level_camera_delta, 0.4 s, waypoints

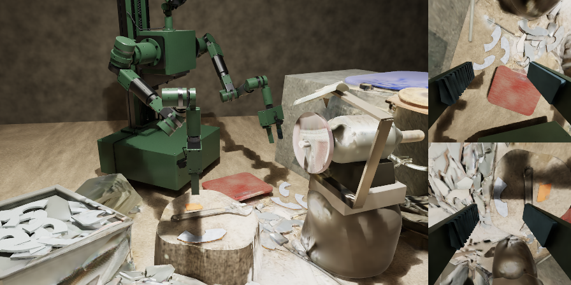R -60 488 938, 1 100 -1, -7 1 100, 63. L 302 538 1531, 23 95 -20, -65 -1 -76, 78. Base. Camera 857, 0 34 94, 100 0 0

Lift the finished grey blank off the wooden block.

R500600500500500500499 L500599499500500500499
